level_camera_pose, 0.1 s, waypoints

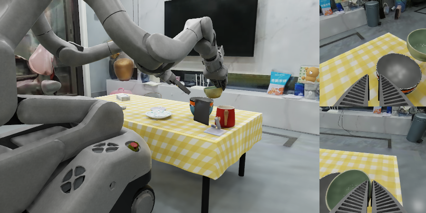R 300 174 1198, 39 64 66, 86 0 -51, 6. L 144 210 1320, 73 62 29, 31 8 -95, 21. Camera 338, 0 22 98, 100 0 0
R575543550539564566586500449006 L536552580573562529531508405021

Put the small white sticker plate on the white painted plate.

R564544562539564566586501449000 L520557587572564527500538408026
